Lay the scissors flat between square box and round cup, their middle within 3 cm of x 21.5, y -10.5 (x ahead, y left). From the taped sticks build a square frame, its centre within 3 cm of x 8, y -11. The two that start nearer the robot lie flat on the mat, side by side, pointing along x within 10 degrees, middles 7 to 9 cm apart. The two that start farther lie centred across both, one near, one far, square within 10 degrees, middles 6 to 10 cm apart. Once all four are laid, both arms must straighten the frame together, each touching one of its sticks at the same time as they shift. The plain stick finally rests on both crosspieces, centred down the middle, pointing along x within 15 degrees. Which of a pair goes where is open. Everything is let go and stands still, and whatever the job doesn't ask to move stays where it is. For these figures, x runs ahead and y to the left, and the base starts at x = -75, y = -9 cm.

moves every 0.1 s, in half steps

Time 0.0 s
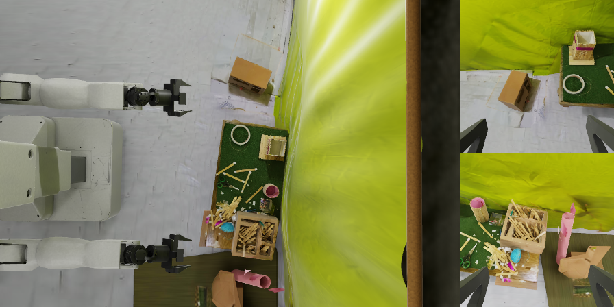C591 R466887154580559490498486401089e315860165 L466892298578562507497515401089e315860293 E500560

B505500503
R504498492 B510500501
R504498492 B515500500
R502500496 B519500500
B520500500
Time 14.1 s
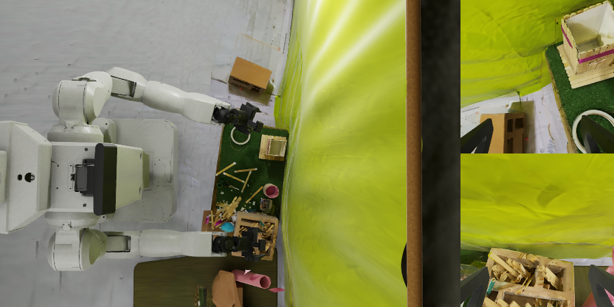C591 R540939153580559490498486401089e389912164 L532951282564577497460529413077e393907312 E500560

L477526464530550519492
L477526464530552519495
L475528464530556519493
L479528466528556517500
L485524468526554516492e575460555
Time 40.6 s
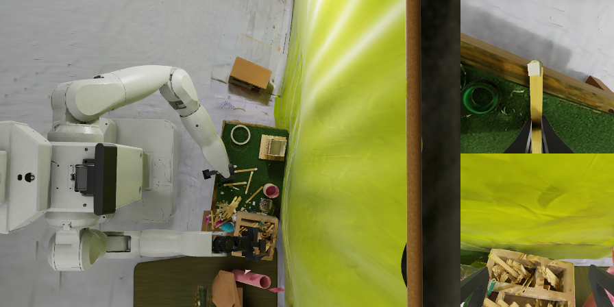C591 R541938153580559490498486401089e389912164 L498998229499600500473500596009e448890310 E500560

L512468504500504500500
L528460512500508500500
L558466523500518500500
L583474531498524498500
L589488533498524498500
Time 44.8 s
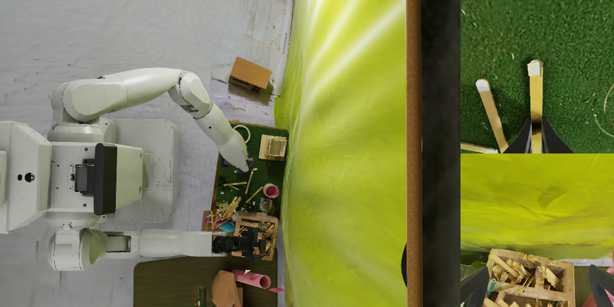C591 R541938153580559490498486401089e389912164 L519998237499600499499501600012e458884305 E500560

L500508502500498498516e492512498
L500506502500498500510
L498506500
L498506502
L500504502
L500494502
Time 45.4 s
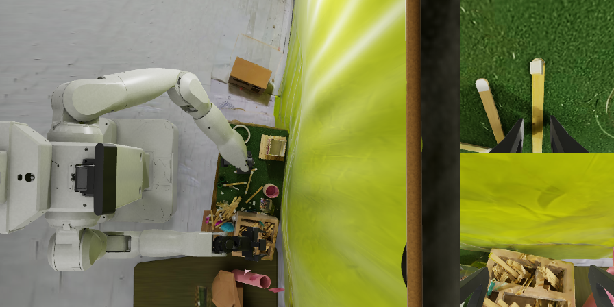C591 R541938153580559490498486401089e389912164 L519998237500600500499500600024e457885305 E500560

L500484502
L502476492500490500500
L508474492500478500500
L514480484500466498500
L512488478498460498500
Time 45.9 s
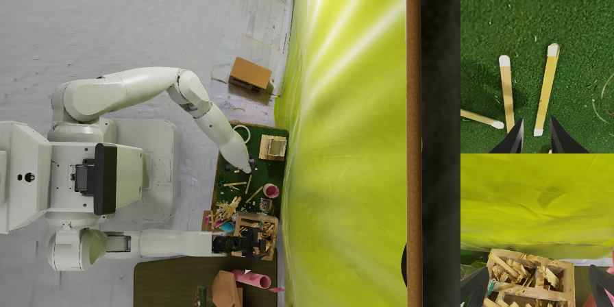C591 R541938153580559490498486401089e389912164 L522991235501600500481500598024e456885305 E500560

L508498472498452500500
L503504464500448502500
L505506462500446502500
L509506460498446500500
L511506462498444500500
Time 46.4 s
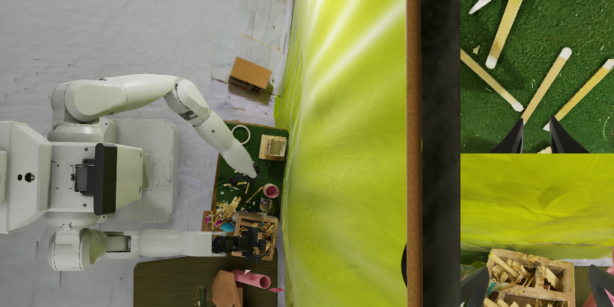C591 R541938153580559490498486401089e389912164 L526990228501600499439501579024e454889296 E500560

L509508466500444502500
L507510466500446502500
L509510464500450502500
L507512468500456502500
L505512470500460500500
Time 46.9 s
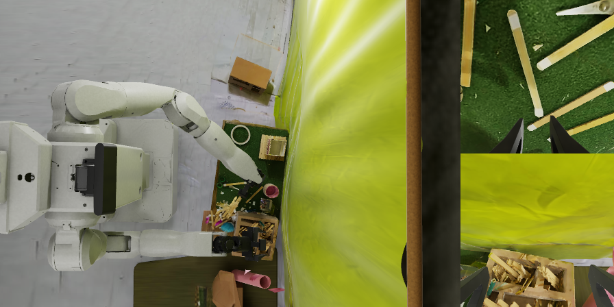C591 R541938153580559490498486401089e389912164 L529991221501600500411500545024e453891285 E500560

L504514476500468500505
L502518482500474500505
L500518490500484502500
L498516494500492502500
L498512498
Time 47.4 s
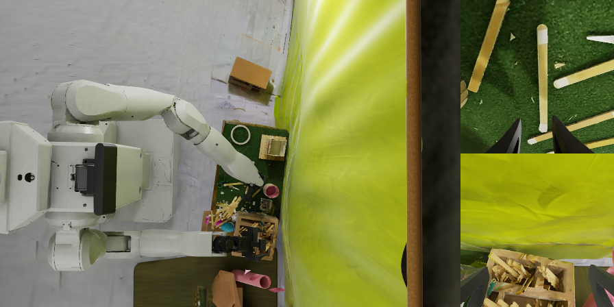C591 R541938153580559490498486401089e389912164 L530994218500600500405500531028e452891278 E500560

L500506498
L500504500
L500504500
L500504500
L500504500
L500504500
L500504500
L500504500
L500504500
L500504498
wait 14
L496508504
L492512506500498498500
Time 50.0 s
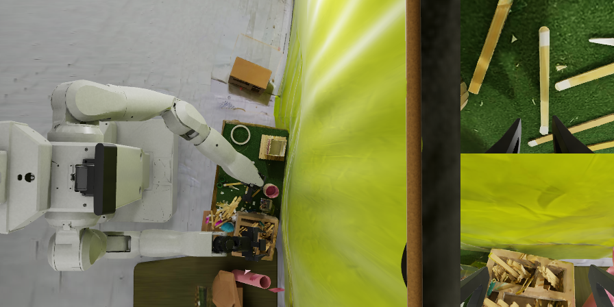C591 R541938153580559490498486401089e389912164 L530994218500600500405500530028e452891277 E500560

L490514508
L488516506
L492518508500498500500
L498512504
L498512502
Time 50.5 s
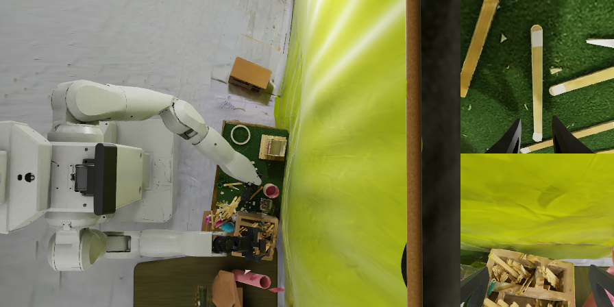C591 R541938153580559490498486401089e389912164 L528997219501600500404501528028e451892278 E500560

L498512502
L498514500
L498514496
L498514494
L498512494
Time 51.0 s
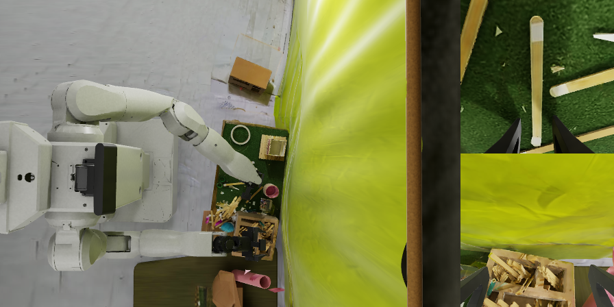C591 R541938153580559490498486401089e389912164 L529999220501600501404500527028e451892276 E500560

L498514496
L500500500500500500500
hold
hold
L498504502
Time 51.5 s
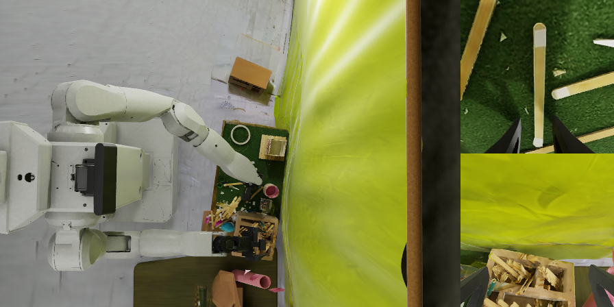C591 R541938153580559490498486401089e389912164 L529998219501600500404501528028e451892276 E500560

L498508502
L498510502
L498508498500500500481
L498506500500500502481
L500506500500500500490
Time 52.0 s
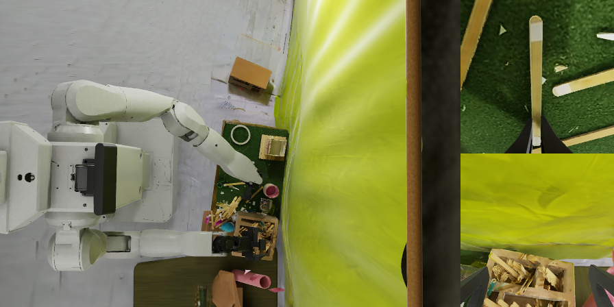C591 R541938153580559490498486401089e389912164 L529999220501600500404500527008e451892276 E500560

L498506500
L498506500
L496506498
L496498498
L496490498
L498482498
L502478504
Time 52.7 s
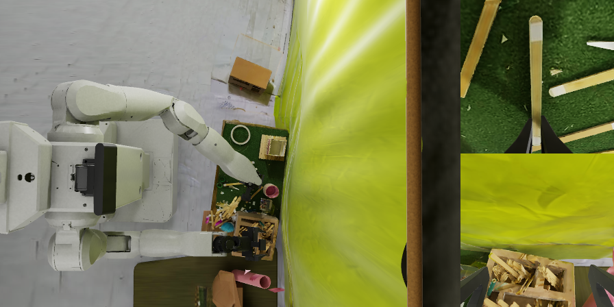C591 R541938153580559490498486401089e389912164 L528996219500600500404500527008e451892278 E500560

L502480506
L502484504
L500494502
hold
hold
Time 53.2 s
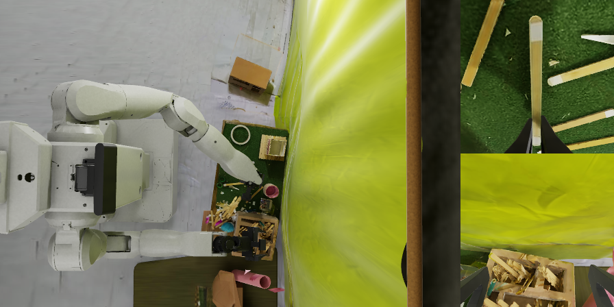C591 R541938153580559490498486401089e389912163 L528993220500600500404500527008e451893281 E500560

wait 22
R498506506496496504500 L498496506
R496510510492490508500 L498490512
R494514514486484512500 L494488530500496500500
R496512514484480514500 L489492546
R494514518478472518494 L481492564500492500500
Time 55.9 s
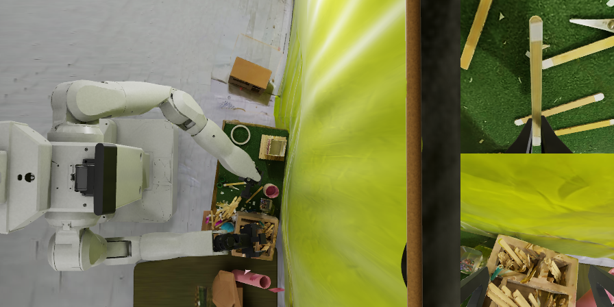C591 R538942158575566494512478403088e390910155 L527989224501600500403501525008e449893289 E500560

R494516518476466520494 L479492576500490502500
R492520518472460522492 L477490588500490502500
R492520516470458524495 L476488592500490500500
R492522520468452525493 L474486596500490500500
R492522522468448523500 L470488601500490502500
